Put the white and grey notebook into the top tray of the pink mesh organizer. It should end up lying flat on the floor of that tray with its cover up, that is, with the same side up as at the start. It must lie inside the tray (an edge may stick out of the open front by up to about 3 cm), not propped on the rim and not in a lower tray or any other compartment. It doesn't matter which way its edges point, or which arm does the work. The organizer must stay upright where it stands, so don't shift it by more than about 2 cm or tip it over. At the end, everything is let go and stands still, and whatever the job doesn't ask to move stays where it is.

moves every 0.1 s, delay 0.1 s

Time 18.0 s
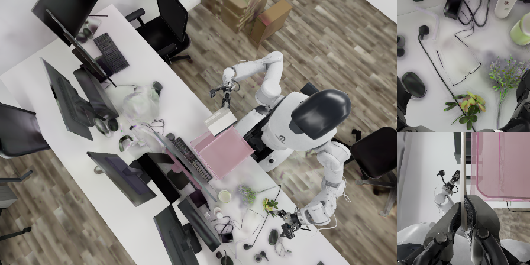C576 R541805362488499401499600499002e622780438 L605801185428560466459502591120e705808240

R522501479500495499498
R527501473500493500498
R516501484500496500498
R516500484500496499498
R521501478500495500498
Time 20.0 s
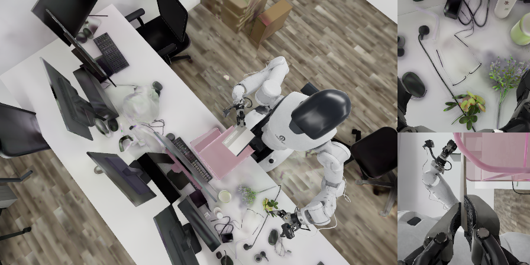C576 R569813334504499400500600499002e630785432 L605801185428560466459502591120e705808240

R501506498
R500504499
R499502499
hold
hold
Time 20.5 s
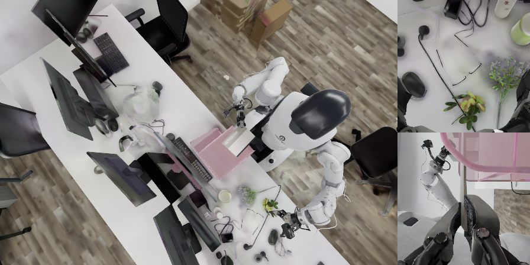C576 R569815334504499400500600499002e630786432 L605801185428560466459502591120e705808240

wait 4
R500511502
R500521503
R500520502
R501514501
R501506500500499500520
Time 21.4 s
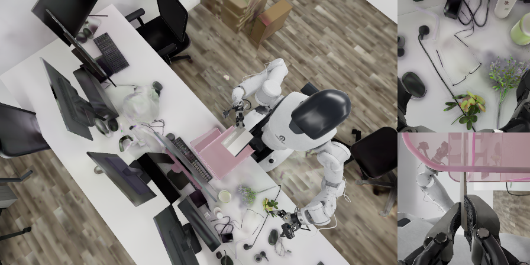C576 R569822335503500400500600500002e630789431 L605801185428560466459502591120e705808240

R501502500500499500520
R501501500500499500516
hold
hold
hold
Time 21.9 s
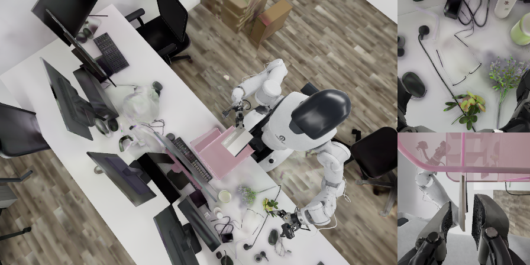C576 R569823334504499400500600499021e630789430 L605801185428560466459502591120e705808240

hold
R515500499
R530499497
R538499497
R538498497
R537498497
R521492497
